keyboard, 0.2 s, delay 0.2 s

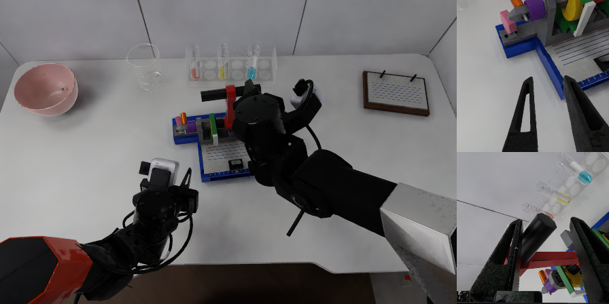R 52 471 365, -6 31 95, 61 76 -21, 39. L -95 590 257, 22 35 91, 97 0 -23, 24. Camera 696, 0 89 46, 100 0 0

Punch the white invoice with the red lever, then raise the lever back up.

R> a2 f10 s7 i1 q2 l5 x1
